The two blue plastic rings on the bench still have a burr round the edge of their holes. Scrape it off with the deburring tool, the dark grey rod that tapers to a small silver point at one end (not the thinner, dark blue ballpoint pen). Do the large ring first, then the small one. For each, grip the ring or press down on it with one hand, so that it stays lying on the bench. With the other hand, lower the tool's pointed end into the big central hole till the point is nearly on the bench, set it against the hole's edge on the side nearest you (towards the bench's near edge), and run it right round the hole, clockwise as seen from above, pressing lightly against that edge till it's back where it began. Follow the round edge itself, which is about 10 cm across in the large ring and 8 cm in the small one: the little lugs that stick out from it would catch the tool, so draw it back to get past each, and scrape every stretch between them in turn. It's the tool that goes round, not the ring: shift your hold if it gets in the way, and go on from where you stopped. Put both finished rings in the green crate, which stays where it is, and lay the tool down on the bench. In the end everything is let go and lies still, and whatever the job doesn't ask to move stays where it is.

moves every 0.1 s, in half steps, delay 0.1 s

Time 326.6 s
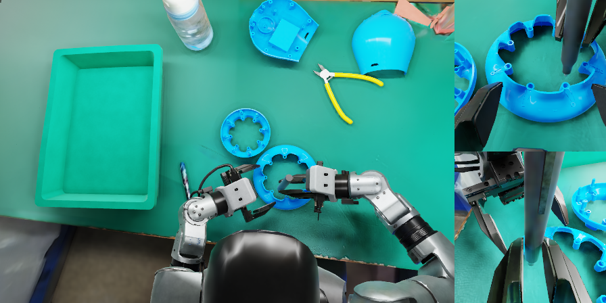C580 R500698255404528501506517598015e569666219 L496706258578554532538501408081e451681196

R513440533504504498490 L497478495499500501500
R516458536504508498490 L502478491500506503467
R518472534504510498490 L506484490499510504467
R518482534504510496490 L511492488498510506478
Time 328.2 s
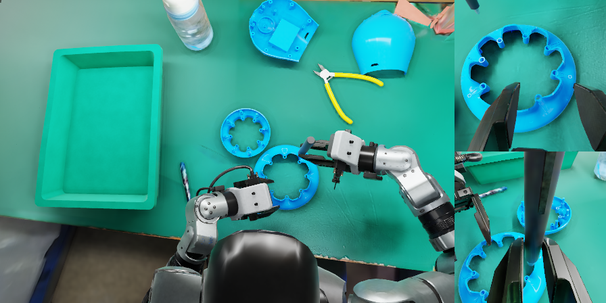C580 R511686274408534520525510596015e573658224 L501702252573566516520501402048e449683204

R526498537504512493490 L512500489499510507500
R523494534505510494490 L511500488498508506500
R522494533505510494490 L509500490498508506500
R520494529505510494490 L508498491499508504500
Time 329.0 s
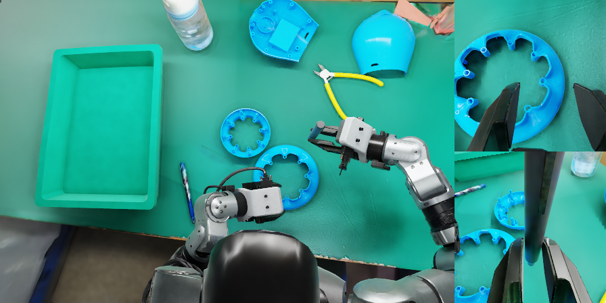C580 R516686281411537528533506594015e572658225 L505702249570571508512500401048e450684209

R514492523505506497490 L505500494500506503500e491498519
R514492523505506497490 L504500496e488498519
R513494522505506497490 L505498494499504501500
R513494522505506497490 L509496492497506500500
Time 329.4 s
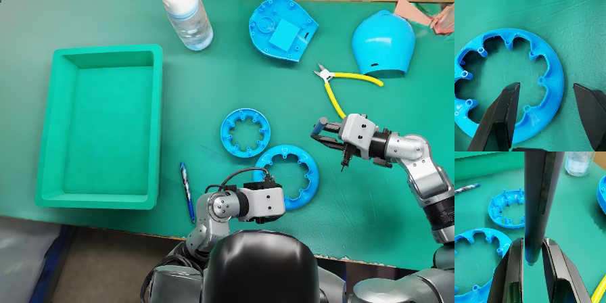C580 R517686283412537530535505594015e572658226 L505702249568573507510501400048e449684212

R513492522505506497490 L508498494499506501500
R514492523505506497490 L505500491499506501500
R513492522505506497490 L504500493500504503500
R514492520504506496490 L504500496500504503500
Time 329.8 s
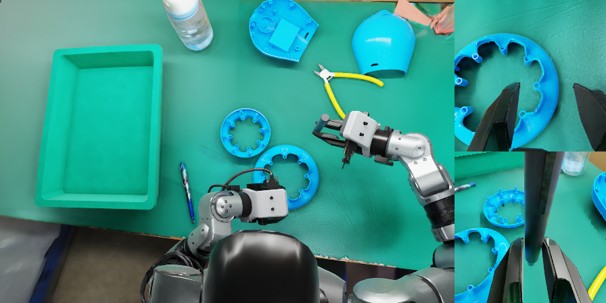C580 R518686284413538532536504593015e572658226 L506702248569573504507499400048e449684214

R514492520505506497490 L504500498502504504500
R516492522504506496490 L504500498
R514492523505508497490 L503500497499504504500
R511492518505506497490 Le495498514
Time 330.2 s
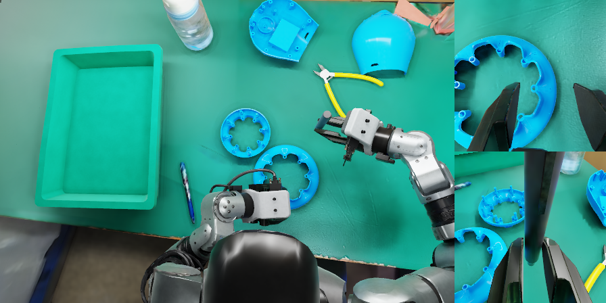C580 R519686286414538534538504592015e572658227 L507702247567574503505499400048e449684215

R511494515504504498490
R509494514
R509494514
R506492511
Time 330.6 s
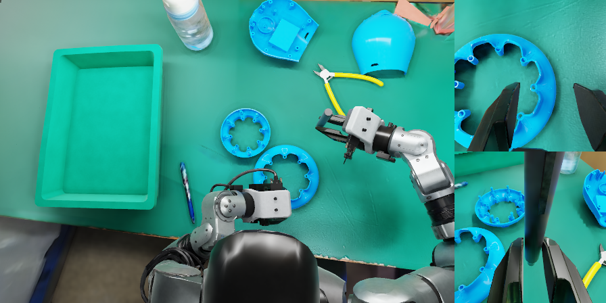C580 R519686287415539535539503592015e572658227 L507702247566575502505499400048e448684217

R506494508
R503496505
R503498503
hold
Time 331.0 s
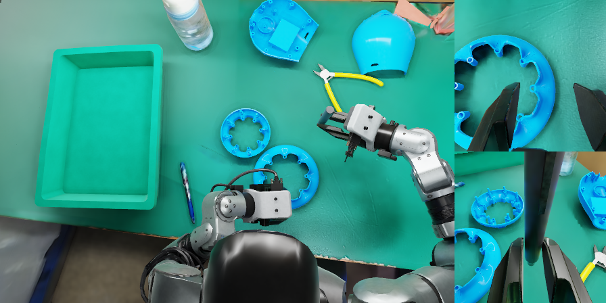C580 R520685288415538536540502592015e572658227 L507702247567575502504499400048e448684217

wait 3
L501508501500500503500
L504514501500500506500
L504520501501500508500
L501520501501500508500
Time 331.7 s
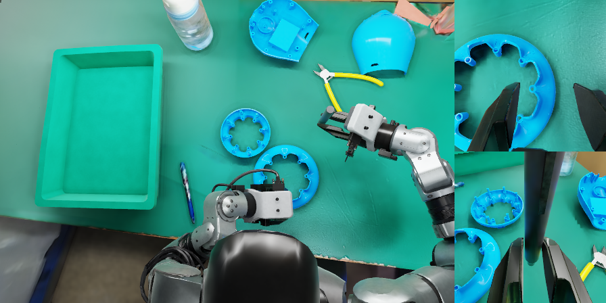C580 R520685288415538536540501592015e572658227 L507703247565576501503499400048e449684218

L502518504501500508500
L502514504502500507500
L502510504
L502510504
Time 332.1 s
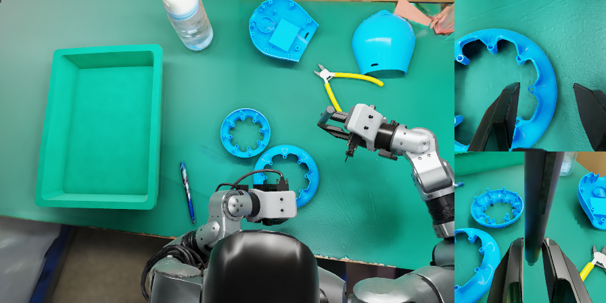C580 R520685288415538536540501592015e572658227 L508706247562578501502499400048e449684219

L502510504500498503500
L503512503
L501512501500498503500
L503512503502500504500
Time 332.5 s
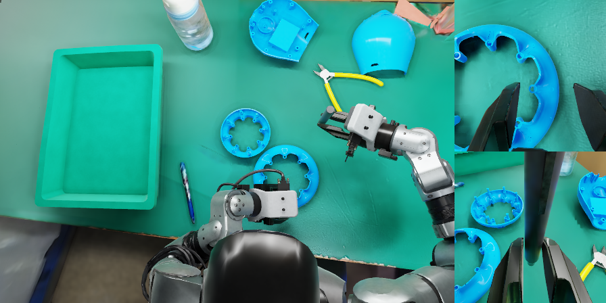C580 R520685288415538536540501592015e572658227 L508707247561579501503499400048e450684218

L501510501
L503510503
L502510504
L501512501
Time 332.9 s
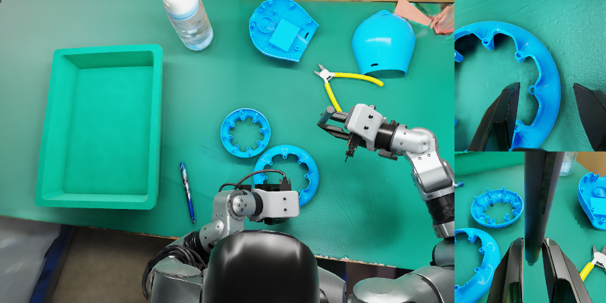C580 R520685288415538536540501592015e572658227 L508709247559580501502499400048e450684218

L501512501
L501508501
L501504501
hold
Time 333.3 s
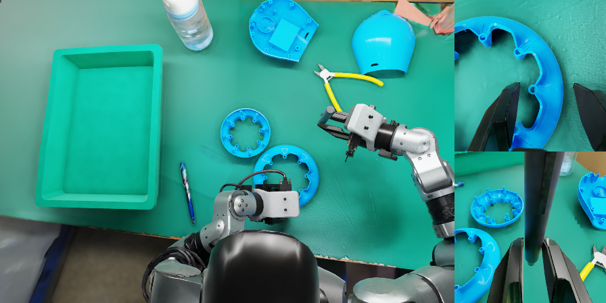C580 R520685288415538536540501592015e572658227 L508711247559581501502500400048e450684217

L501500501499498499460
L501500501499498499460
L500500500500500500464
L499500499500500500472
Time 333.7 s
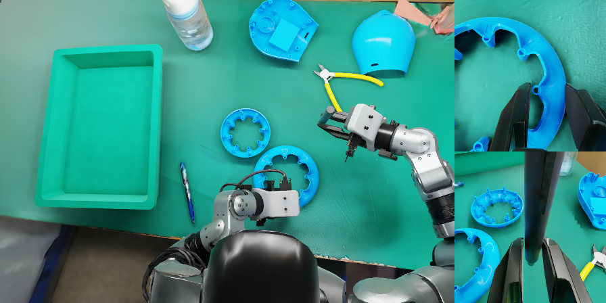C580 R520685288415538536540501592015e572658227 L508711248559580502503500400029e450684217

L499500499500500500472
L500500500500500500472
hold
hold
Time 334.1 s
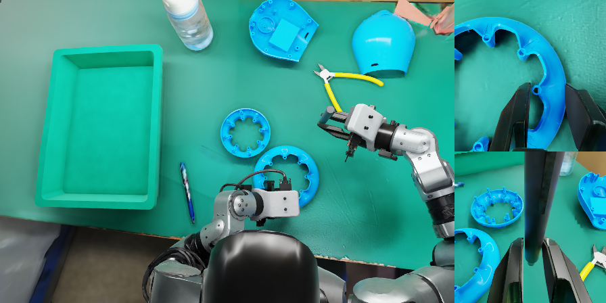C580 R520685288415538536540501592015e572658227 L508711248560580502503500400029e450684217

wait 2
L500468500499510492490
L503436500499520483490
L501416511500520476490
L497416519500514476490
L494446516500506484490
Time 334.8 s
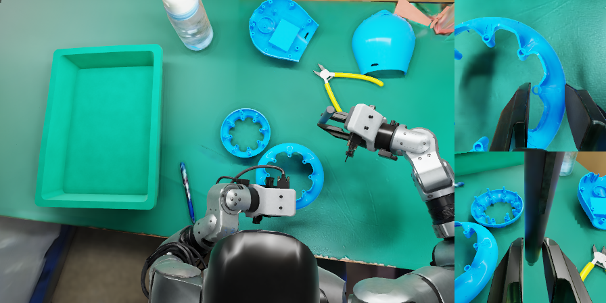C580 R520685288415538536540501592015e572658227 L509701248567574495494499400029e449683221

L496474510501502493490e488492519
L497494503e491494510
L500496503
L503496500
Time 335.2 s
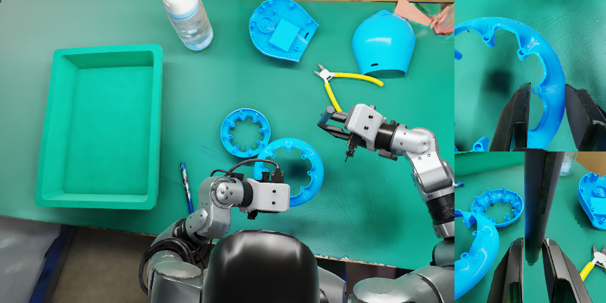C580 R520685288415538536540501592015e572658227 L508696249570571493492499400029e447682224

L503498503
hold
hold
hold
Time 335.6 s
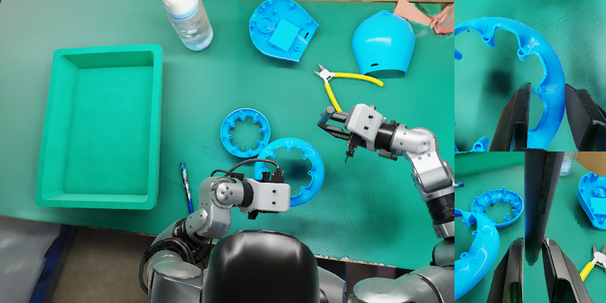C580 R520685288415538536540501592015e572658227 L508696250570571494492499400029e447682225

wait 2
L486482525501490496490
L473466548502478491490
L471464554502474491490
L474474544500478494490e484488518
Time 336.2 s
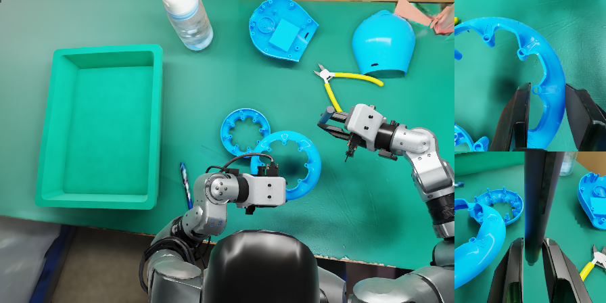C580 R520685288415538536540501592015e572658227 L506693254572569499498501400029e447682226

L479482532498482496490e483488517
L481484531498482496490
L483484528500482494490
L481484534503482497490
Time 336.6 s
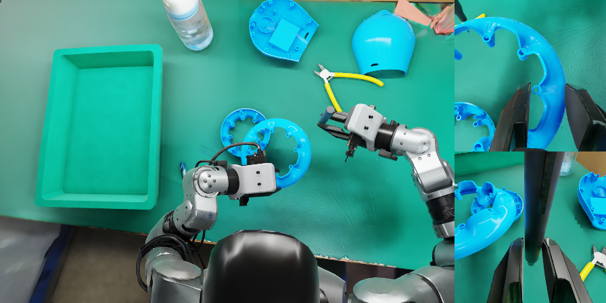C580 R520685288415538536540501592015e572658227 L503690260574567506508500400029e445680228

L481484534501482499490
L481484534501482499490
L479488532500482497490
L478488531500480497490
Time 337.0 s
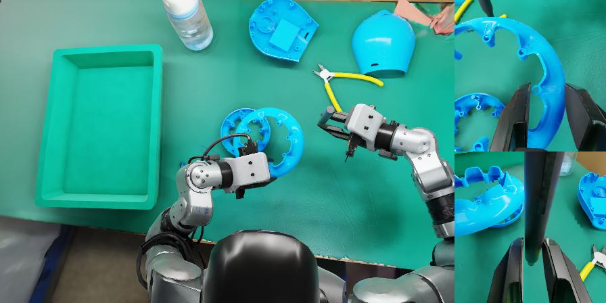C580 R520685288415538536540501592015e572658227 L500687265574566514517501402029e445680230

L479486532500480497490e489490512
L479484532500482497490e488490513
L478486531500484497490
L476488530500482497490
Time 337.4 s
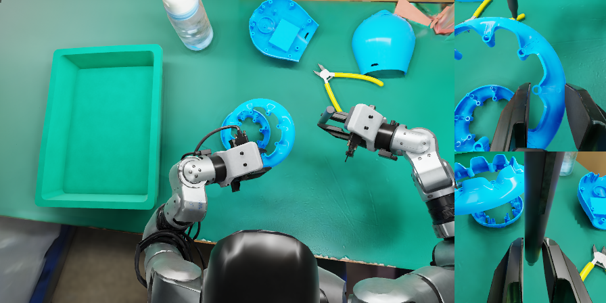C580 R520685288415538536540501592015e572658227 L497685270573565520527500404029e444679231

L472490531501480499490
L472488531501482499490
L471488533500482500490
L469488532500482500490
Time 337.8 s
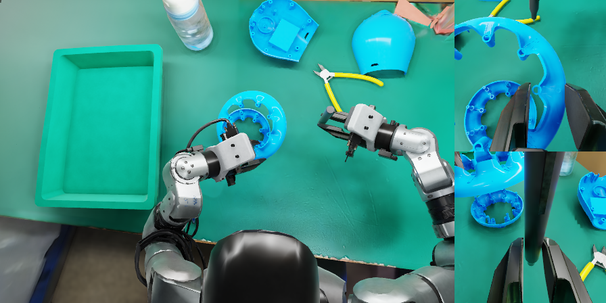C580 R520685288415538536540501592015e572658227 L494683274572563527535500406029e444678232

L468492527500482500490
L465494525500482500490
L465494525499484501490
L462494525499484501490
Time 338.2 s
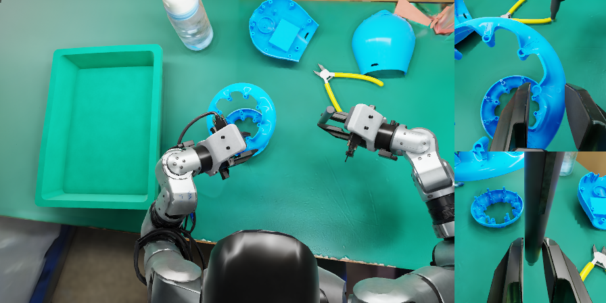C580 R520685288415538536540501592015e572658227 L490682278570563533543499409029e443677233

L462494525499484501490
L462492525499482501490
L470494519499486501490
L468496518499486501490
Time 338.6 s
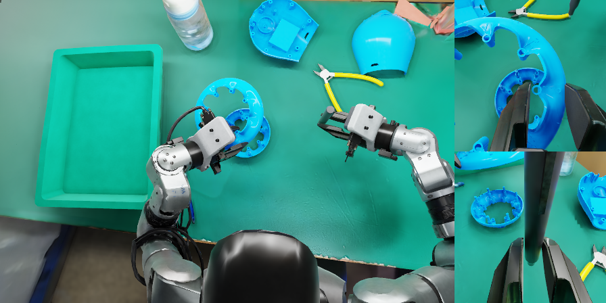C580 R520685288415538536540501592015e572658227 L485681281567564537549498413029e441676234

L465498515499488501490
L459498517499486501490e476486494
L459498517500486503490e476486494
L461496514499488501490
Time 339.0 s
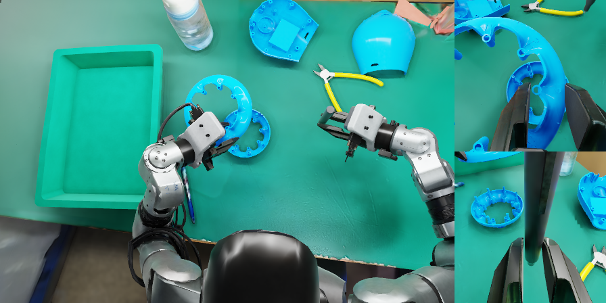C580 R520685288415538536540501592015e572658227 L479681284564566540555498416028e439675233

L463496515499488501490
L459496517499486501490
L467498513499490501490
L467498511499490501490
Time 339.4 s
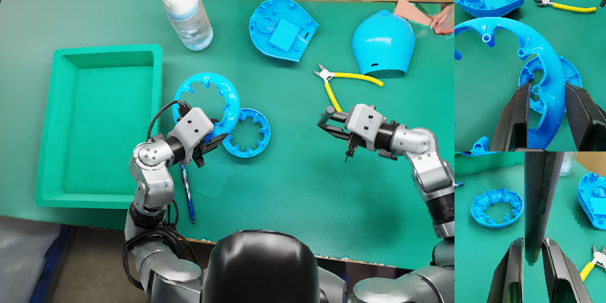C580 R520685288415538536540501592015e572658227 L474681286561566543560497420028e437673233

L464498511499490504490
L460498512499488504490
L458498514499488504490
L457498513499488501490
